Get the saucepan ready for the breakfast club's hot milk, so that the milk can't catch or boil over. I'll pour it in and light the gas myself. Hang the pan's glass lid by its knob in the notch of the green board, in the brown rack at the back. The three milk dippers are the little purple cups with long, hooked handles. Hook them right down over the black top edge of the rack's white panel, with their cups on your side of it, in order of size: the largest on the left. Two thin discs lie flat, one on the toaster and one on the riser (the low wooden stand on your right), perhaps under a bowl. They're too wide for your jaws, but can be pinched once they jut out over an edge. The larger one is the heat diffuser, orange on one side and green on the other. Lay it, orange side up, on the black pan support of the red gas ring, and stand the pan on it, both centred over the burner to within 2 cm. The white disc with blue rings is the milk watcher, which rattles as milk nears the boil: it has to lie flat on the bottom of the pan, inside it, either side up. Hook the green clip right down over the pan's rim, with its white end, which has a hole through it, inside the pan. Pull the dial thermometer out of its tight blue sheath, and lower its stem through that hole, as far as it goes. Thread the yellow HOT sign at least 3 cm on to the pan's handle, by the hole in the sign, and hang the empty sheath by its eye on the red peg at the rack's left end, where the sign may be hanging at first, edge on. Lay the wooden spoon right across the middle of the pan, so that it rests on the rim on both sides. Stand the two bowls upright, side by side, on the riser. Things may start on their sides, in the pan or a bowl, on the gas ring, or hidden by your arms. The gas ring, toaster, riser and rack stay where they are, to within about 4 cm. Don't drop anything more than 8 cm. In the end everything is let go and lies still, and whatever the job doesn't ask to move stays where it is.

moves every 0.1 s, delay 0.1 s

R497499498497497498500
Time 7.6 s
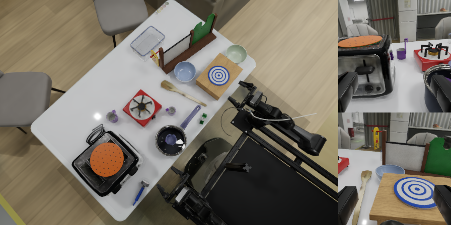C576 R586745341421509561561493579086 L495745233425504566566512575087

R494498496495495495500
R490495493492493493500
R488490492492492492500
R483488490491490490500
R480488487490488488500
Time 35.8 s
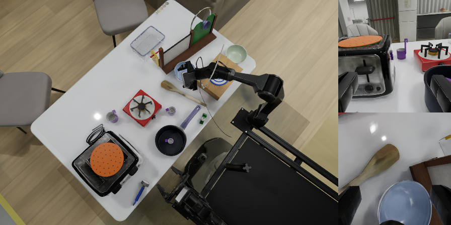C576 R518757360445582516469462587079 L495745233425504566565512575087

R496526461486491489500
R495523457486491490500
R496521461487491491500
R497522459487490491500
R499522460488489491500
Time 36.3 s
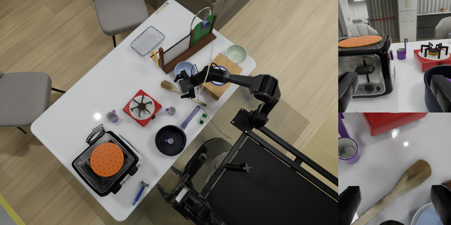C576 R514760347448585498461478589079 L495745233425504566565512575087

R500522462489489491500
R502520472492491492500
R503520475493491492500
R504520476494491492500
R505520477494492492500
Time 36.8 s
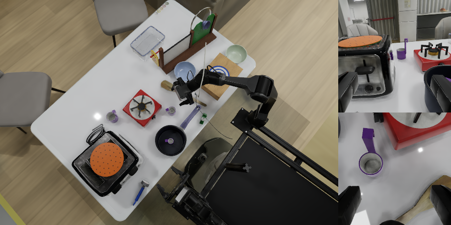C576 R511763336450585484453489588079 L495745233425504566565512575087

R506519479494492492500
R506518480495492492500
R507517481495493492500
R507517482495493492500
R508517482495493492500
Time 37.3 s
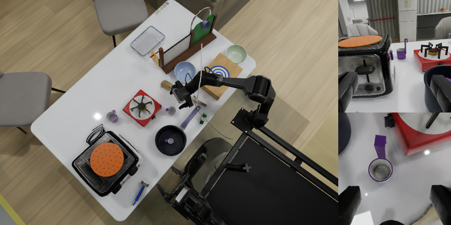C576 R510764332452585479450493586079 L495745233425504566565512575087

R508518483495493493500
R509517485496494493500
R509516488497494493500
R510516489497495492500
R510516490498495492500
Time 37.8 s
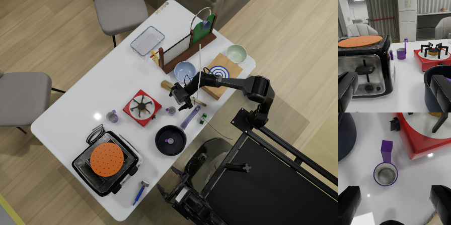C576 R509764330452585476448495585079 L495745233425504566565512575087

R510515490498495493500
R510515491498495493500
R509513493498496494500
R507509496499497495500
R504505498500498497500
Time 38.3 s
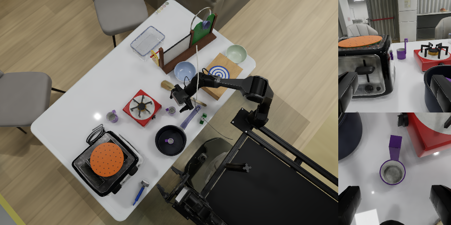C576 R511768328458586473445500584079 L495745233425504566565512575087

R502502499
hold
hold
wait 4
R496508497
R491516494
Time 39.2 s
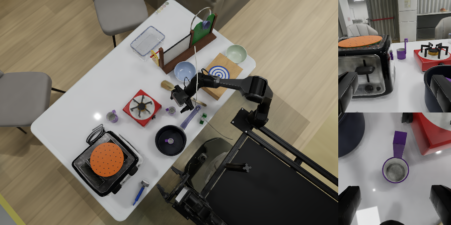C576 R512769327459587472444500583079 L495745233425504566565512575087

R487523492
R485523493
R486516495
R487511496500501503500
R488508497500501503500
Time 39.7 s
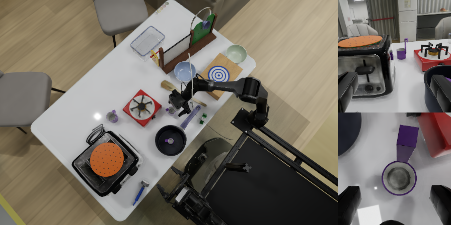C576 R508778324462588472444502583079 L495745233425504566565512575087

R490506498500501503500
R491505498
R492504498
R491504498
R491504498
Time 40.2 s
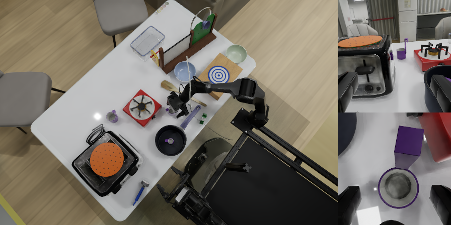C576 R506782323461588472444501583079 L495745233425504566565512575087

R493502499
R495499500
R496497501
R496497501
R496498501
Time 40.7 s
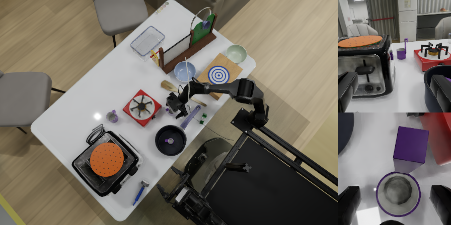C576 R505783322461588472444501583079 L495745233425504566565512575087

R497498501
R498500500
hold
R499501500
hold
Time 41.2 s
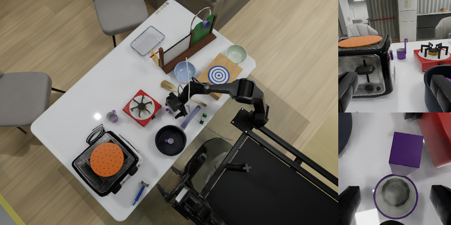C576 R504783323459587472444500583079 L495745233425504566565512575087

hold
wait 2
R500500500499500500460
R500500500499500500460
R500500500499500500460
R501500500500500500460
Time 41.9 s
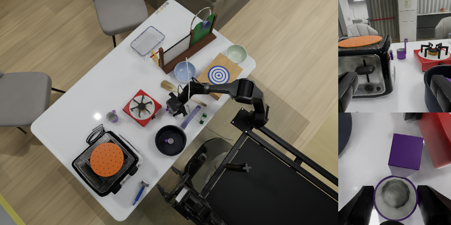C576 R504783322459587472444500583045 L495745233425504566565512575087

R501500500500500500460
R501500500500500500460
R501500500500500500460
R501491499
R501482499
R503474504501501499490
R503467509
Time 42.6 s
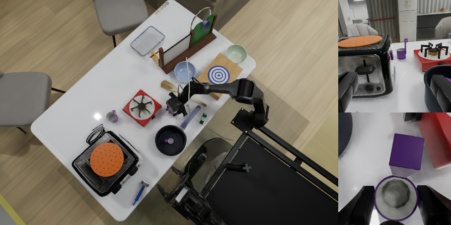C576 R504781322459587472444501583045 L495745233425504566565512575087

R507465524504504498490
R511465539505508497490
R511467547505512498490
R508469549505515499490
R505471546504516500490
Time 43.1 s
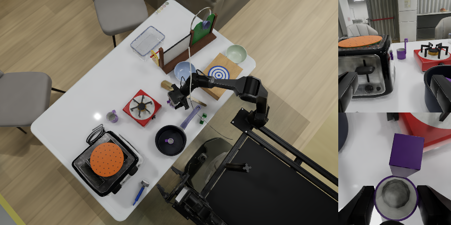C576 R507770332460589478450499587045 L495745233425504566565512575087

R503472545504517501490
R502472545503519502490
R501475540503517502490
R500475541503518503490
R500475544503519504490
